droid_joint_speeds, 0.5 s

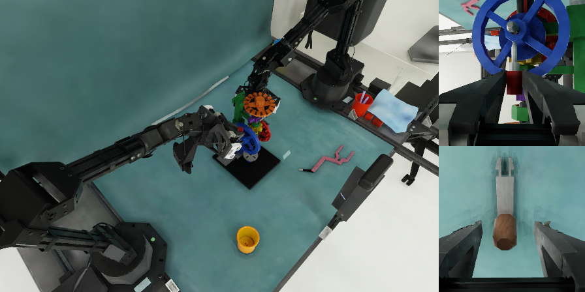R joints -19 8 33 0 49 -40, 107 -156 36, 0 1 -100, 93 36 1, 45. L joints 9 -19 41 -52 23 -115, -6 66 220, -19 -80 -57, 97 -25 2, 13. Camera -332 450 824, 43 -42 -80, -69 -72 0

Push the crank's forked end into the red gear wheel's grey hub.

[0.00, 0.00, 0.01, -0.01, -0.02, -0.01, 0.90, 0.00, 0.02, -0.01, 0.04, 0.01, -0.05, 1.00]
